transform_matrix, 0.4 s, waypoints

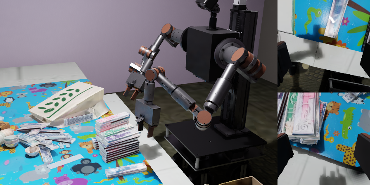R 466 -50 261, 61 19 -77, 30 -95 0, 67. L 522 363 230, 10 2 -99, 23 -97 0, 72. Camera 1034 1674 946, -32 -88 -34, -94 34 0
right matrix: 0.733 0.304 0.609 0.466 0.235 -0.953 0.192 -0.050 0.638 0.003 -0.770 0.261; gripper: 0.067
left matrix: 0.967 0.234 0.100 0.522 0.232 -0.972 0.025 0.363 0.103 -0.001 -0.995 0.230; gripper: 0.072

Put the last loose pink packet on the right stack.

right matrix: 0.732 0.301 0.611 0.456 0.232 -0.954 0.191 -0.075 0.640 0.002 -0.768 0.276; gripper: 0.068
left matrix: 0.967 0.234 0.100 0.522 0.233 -0.972 0.025 0.363 0.104 -0.001 -0.995 0.230
